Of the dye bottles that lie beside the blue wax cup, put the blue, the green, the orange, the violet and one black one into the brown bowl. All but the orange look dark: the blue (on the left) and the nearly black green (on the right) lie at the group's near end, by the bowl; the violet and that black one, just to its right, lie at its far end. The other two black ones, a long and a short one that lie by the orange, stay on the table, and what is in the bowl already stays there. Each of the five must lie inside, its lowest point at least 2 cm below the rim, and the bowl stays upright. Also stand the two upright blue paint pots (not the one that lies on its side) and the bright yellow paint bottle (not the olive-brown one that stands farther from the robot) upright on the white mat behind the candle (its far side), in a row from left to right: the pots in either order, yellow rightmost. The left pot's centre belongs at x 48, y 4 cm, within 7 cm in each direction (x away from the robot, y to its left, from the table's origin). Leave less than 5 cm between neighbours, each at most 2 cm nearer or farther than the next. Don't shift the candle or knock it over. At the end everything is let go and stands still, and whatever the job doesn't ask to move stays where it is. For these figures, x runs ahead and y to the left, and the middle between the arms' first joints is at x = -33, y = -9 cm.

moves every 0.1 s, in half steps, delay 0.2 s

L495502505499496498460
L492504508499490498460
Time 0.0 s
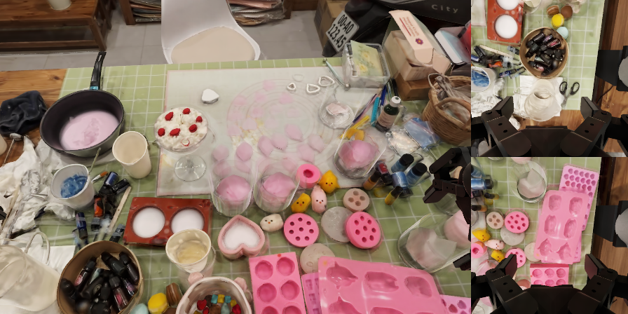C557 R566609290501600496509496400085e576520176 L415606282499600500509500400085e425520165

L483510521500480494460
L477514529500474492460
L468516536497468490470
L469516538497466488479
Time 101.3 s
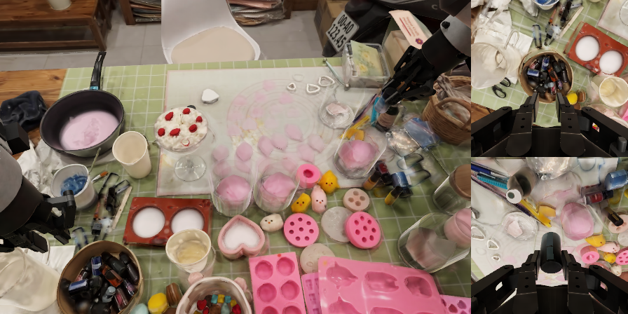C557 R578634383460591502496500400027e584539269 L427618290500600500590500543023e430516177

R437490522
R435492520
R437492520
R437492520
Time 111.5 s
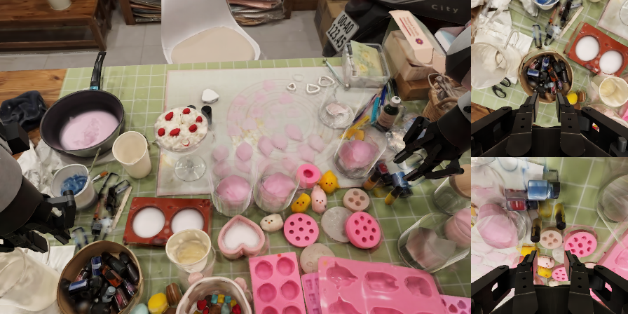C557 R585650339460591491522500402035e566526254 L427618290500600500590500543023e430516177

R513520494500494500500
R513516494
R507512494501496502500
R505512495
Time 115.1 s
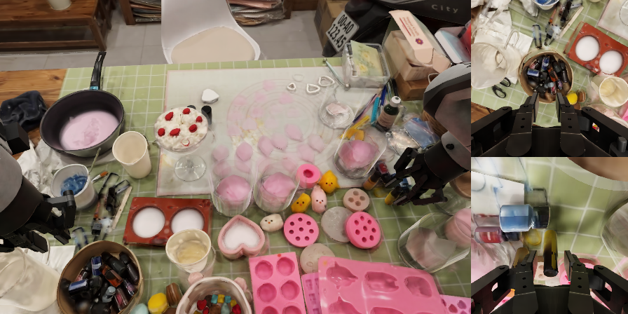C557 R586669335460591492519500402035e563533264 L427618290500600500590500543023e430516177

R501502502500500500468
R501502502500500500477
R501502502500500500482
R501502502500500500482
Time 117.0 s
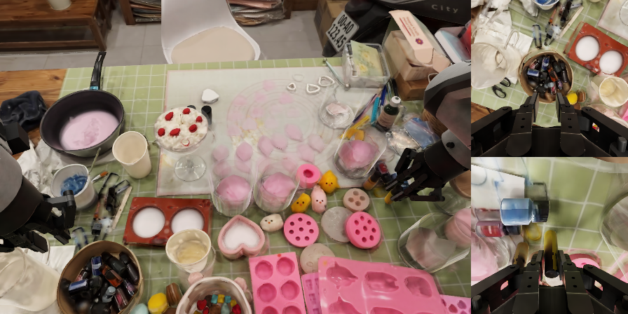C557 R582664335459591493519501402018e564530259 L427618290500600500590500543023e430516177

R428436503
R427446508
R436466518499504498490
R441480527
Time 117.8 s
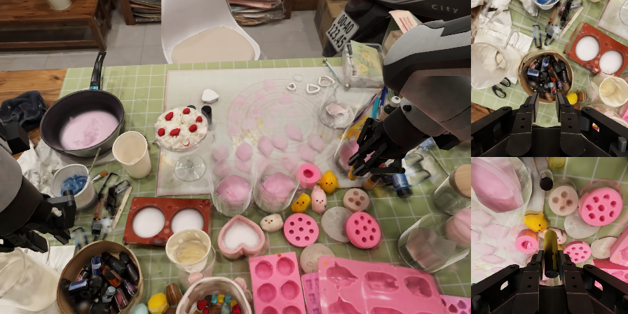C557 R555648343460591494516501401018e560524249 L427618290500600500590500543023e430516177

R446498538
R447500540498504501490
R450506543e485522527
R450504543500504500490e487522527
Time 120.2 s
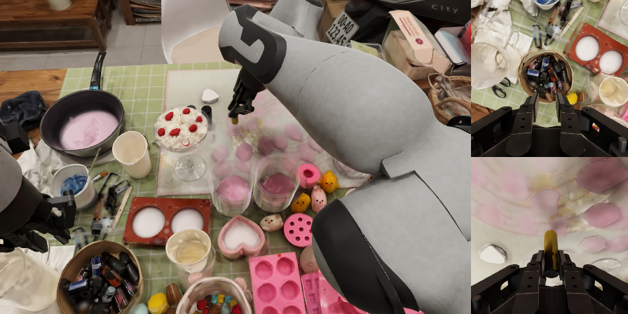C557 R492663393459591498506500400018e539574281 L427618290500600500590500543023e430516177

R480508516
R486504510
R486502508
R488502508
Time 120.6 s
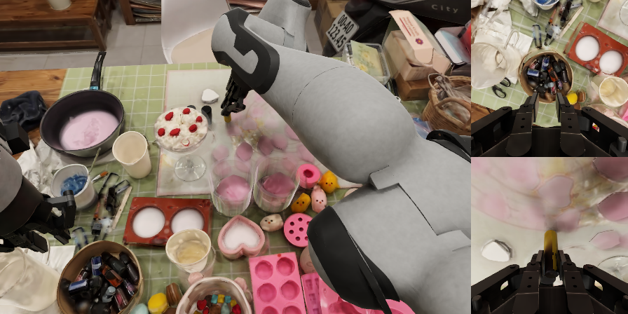C557 R487666396458591498506500400018e540582284 L427618290500600500590500543023e430516177

R493502506
R497502503
R496504501
R496500501
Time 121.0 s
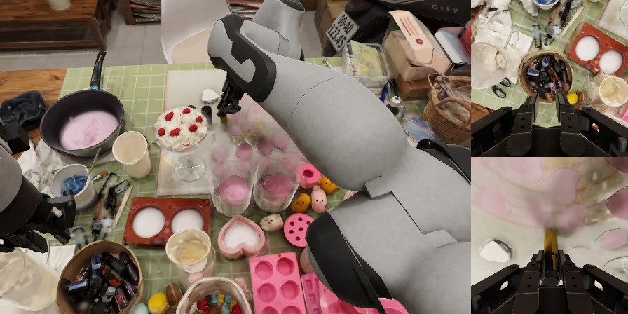C557 R485668397459591498506500400018e541587285 L427618290500600500590500543023e430516177

R499500502
R500502500
hold
hold
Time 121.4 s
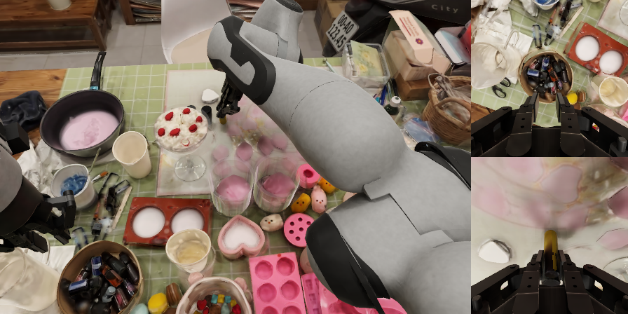C557 R485669397458591498506500400018e541588285 L427618290500600500590500543023e430516177

R500502500501502498516
R500502500501502498516
R500502500501502498516
R501496502499500498509
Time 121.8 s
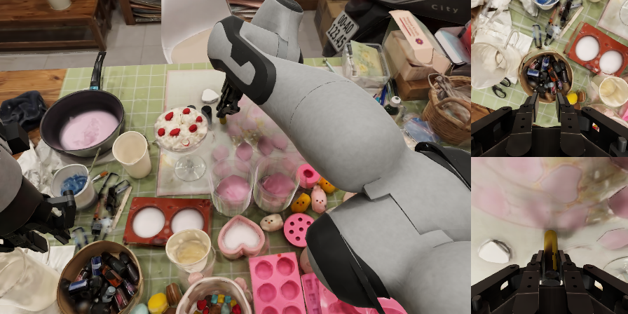C557 R485670397459591498505500400025e541588285 L427618290500600500590500543023e430516177

R502490501
R504494501e507494502
hold
hold
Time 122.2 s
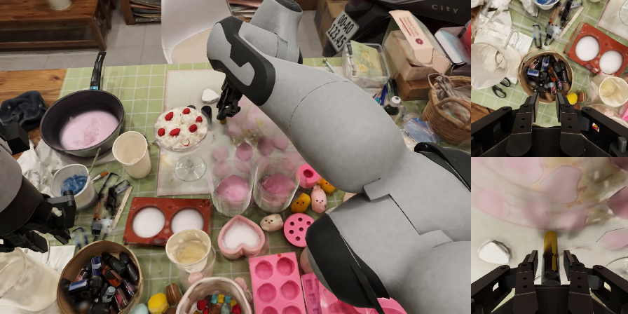C557 R485669397459591498505500400034e541588285 L427618290500600500590500543023e430516177

hold
hold
hold
hold
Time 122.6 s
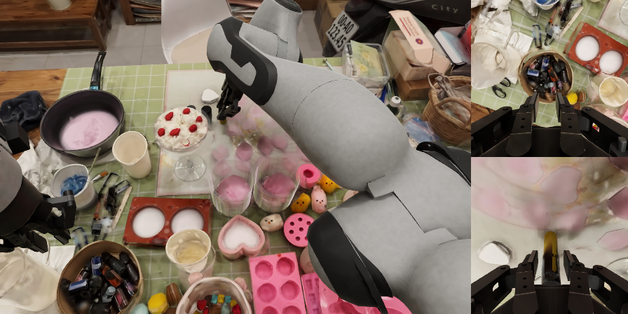C557 R485669397459591498505500400034e541588285 L427618290500600500590500543023e430516177

hold
hold
hold
hold
hold
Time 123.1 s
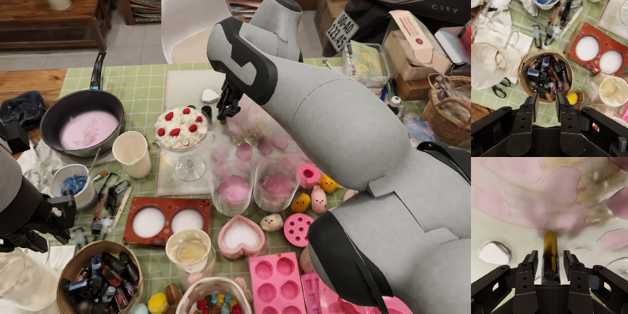C557 R485669397459591498505500400034e541587285 L427618290500600500590500543023e430516177

R502494501
R506486500
R515468500
R520454498
R529442494
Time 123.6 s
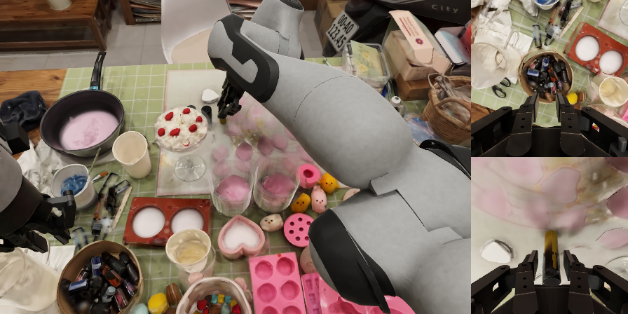C557 R486666398459591498504500400034e542584285 L427618290500600500590500543023e430516177

R537438492
R544434486
R547432483
R545438481
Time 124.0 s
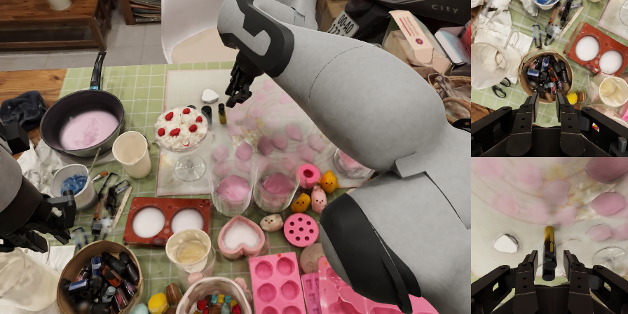C557 R493652397459591498505500400034e543572282 L427618290500600500590500543023e430516177

R541444482
R528464488
R517476493
R505494496
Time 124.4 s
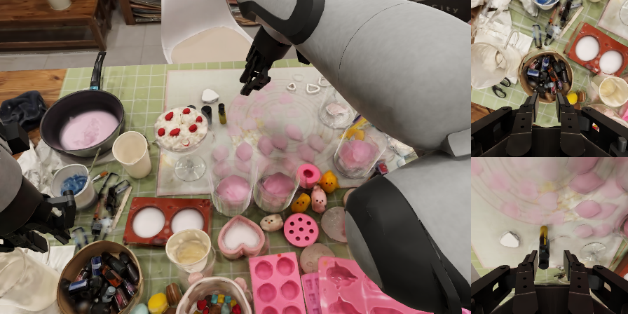C557 R502640393459591498505500400034e545560279 L427618290500600500590500543023e430516177

hold
hold
hold
hold
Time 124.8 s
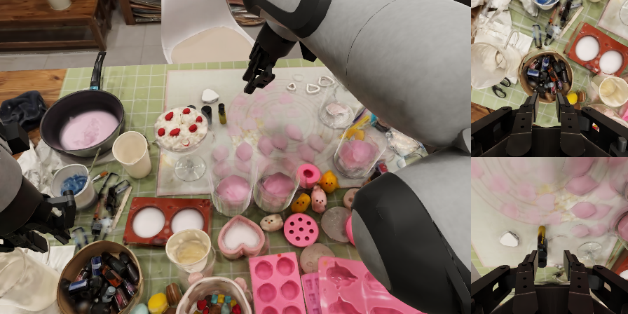C557 R502639393459591497505499400034e545558278 L427618290500600500590500543023e430516177

hold
hold
hold
hold
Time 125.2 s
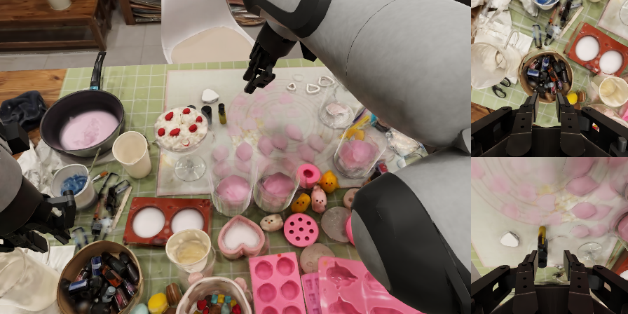C557 R502639393460591498505500400034e545558278 L427618290500600500590500543023e430516177

hold
hold
hold
hold
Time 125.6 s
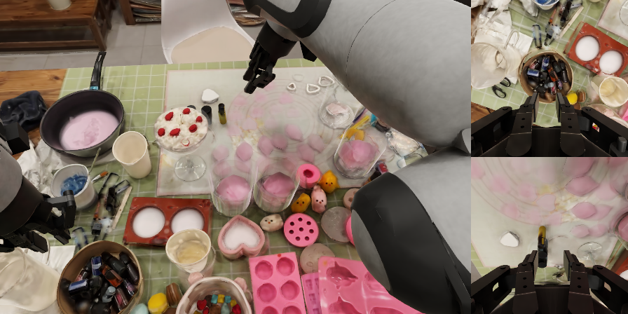C557 R502639393459591498505500400034e545558278 L427618290500600500590500543023e430516177

hold
hold
hold
hold
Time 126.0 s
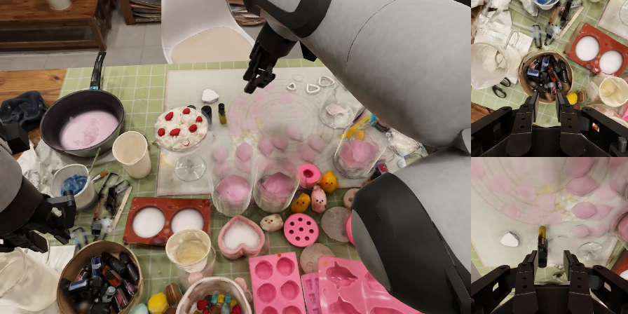C557 R502639393459591498505500400034e545558278 L427618290500600500590500543023e430516177

hold
hold
hold
hold
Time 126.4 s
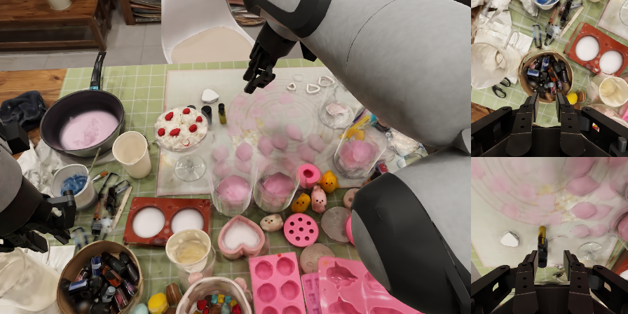C557 R502639393459591498505500400034e545558278 L427618290500600500590500543023e430516177

done
